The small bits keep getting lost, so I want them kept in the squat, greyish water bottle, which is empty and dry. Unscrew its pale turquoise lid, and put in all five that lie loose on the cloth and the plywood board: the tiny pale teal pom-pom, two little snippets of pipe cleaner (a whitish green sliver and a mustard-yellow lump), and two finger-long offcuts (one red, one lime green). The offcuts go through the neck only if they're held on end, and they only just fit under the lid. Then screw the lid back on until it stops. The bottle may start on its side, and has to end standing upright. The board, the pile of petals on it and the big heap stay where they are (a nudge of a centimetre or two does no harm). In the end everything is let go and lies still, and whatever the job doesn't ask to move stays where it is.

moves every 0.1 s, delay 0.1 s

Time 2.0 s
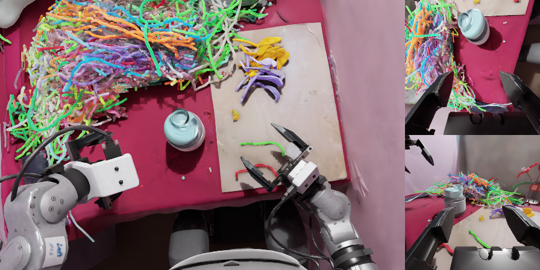C581 R513655269425490565566499575080e557639201 L455638262520591537515534407080e422596208

R491502505499494503500 L511504508496514513500
R490502505499494503500 L512504509496514511500
R490502506499494503500 L515501512498515510500e522466526
R490503505498495502500 L516499514500517508500e513490525
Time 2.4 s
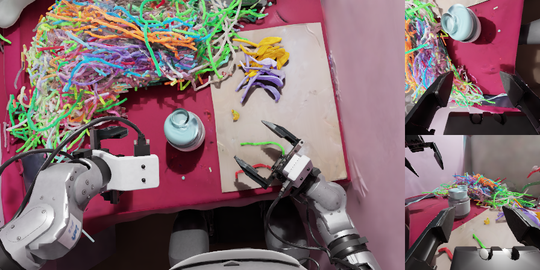C581 R509655270420488559559501581080e557640205 L457642261508597524491524403080e428580218

R489503505497494502500 L517494518504519509500
R489503505497494502500 L516490522507521511500
R489503506497494502500 L516488525509521511500
R489503506497494502500 L512484526512522507500
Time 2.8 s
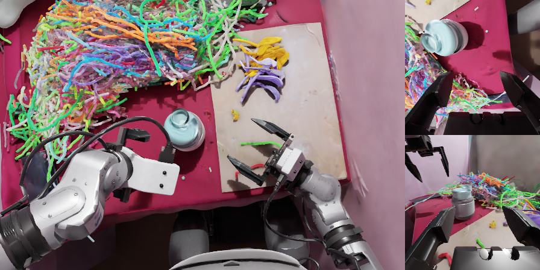C581 R505656271416488553553503585080e556641209 L462647260504599514469514406080e430581225

R493502505498496501500 L509475531516515503500
R497500504 L504479523512508502500e498506500
R500499503 L501488513507501501500e498507500
R500498503 L500489512507500500500
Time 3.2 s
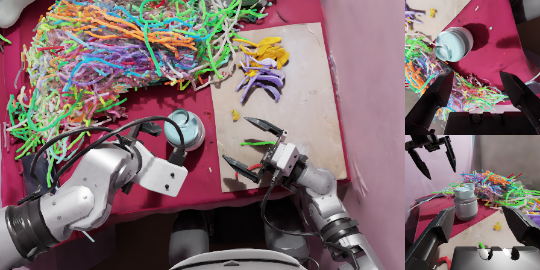C581 R503657271414489549549505587080e555641211 L464645264502598519453518414080e428587228

R500498503 L500487513507500500500
R500498503 L499491509505499500500
R501498503 L498495507503499500500
R501499503 L499496505
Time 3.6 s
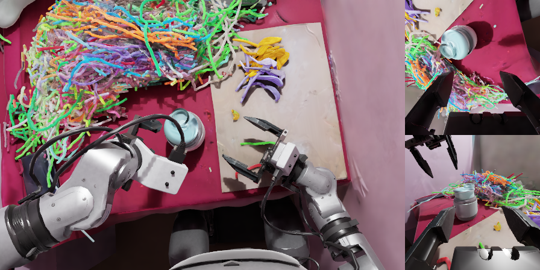C581 R503657272414489549549505587080e555641211 L465643267503597524452522415080e428588228

L499498503
hold
hold
hold
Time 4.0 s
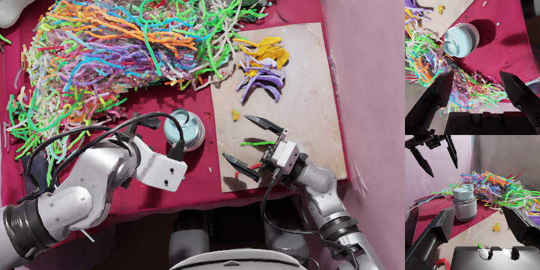C581 R503657272414488550549505587080e555642212 L464642268502597526453524415080e428588228

hold
Le500500500
L499500500e500499499
L497499500501500502500e500498499
L495498501501501503500e500496498
L494497501502502504500e500495497
L492497501502502504500e500494496
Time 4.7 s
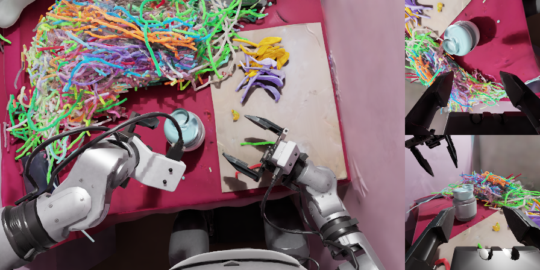C581 R503657272414488550549505587080e555642212 L463641268501596527452524416080e428587227

L490497501502502505500e499494495
L489498500501503505500e499493494
L488497501501503506500e499493493
L486498500501502506500e499493492
